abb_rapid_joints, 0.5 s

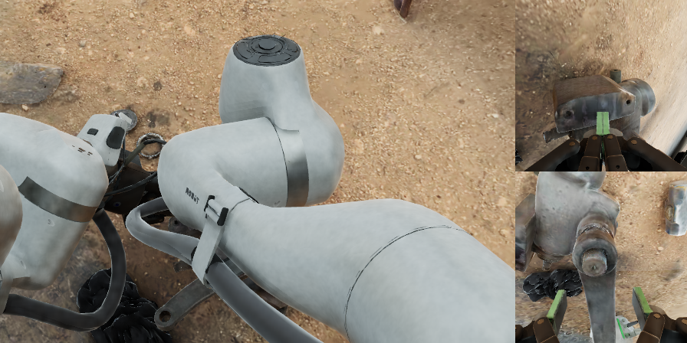R joints -2 2 33 -126 9 115 67, 387 16 217, -26 3 -96, -60 -78 14, 78. L joints -26 3 21 -146 -73 139 27, 469 122 135, 18 -63 -76, 46 -63 63, 1. Camera 52 -56 1105, 46 8 -89, 17 -99 0
T_ROB_R: MoveAbsJ [-1.5,1.7,32.6,-126.0,9.1,115.0,67.0], vmax, fine, tool0;
T_ROB_R: g_MoveTo 77.9;
T_ROB_L: MoveAbsJ [-26.0,3.0,21.3,-145.6,-72.9,139.4,27.4], vmax, fine, tool0;
T_ROB_L: g_MoveTo 0.9;

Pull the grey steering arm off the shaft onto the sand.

T_ROB_R: MoveAbsJ [-1.3,3.0,32.7,-127.5,8.6,117.7,67.0], vmax, fine, tool0;
T_ROB_R: g_MoveTo 67.1;
T_ROB_L: MoveAbsJ [-26.0,5.5,21.1,-144.6,-75.3,139.1,29.7], vmax, fine, tool0;
T_ROB_L: g_MoveTo 0.6;
